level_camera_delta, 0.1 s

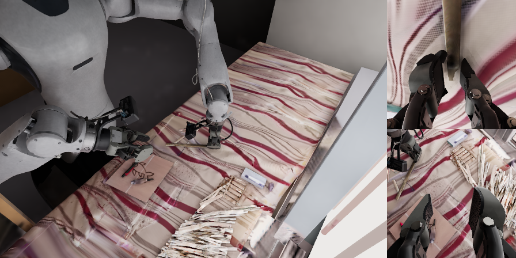R -125 544 437, 82 51 25, 27 3 -96, 46. L 90 844 682, -1 100 -5, 6 5 100, 15. Camera 859, 0 74 68, 100 0 0

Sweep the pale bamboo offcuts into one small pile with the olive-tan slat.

R500500500500500500501 L501500507501513500485
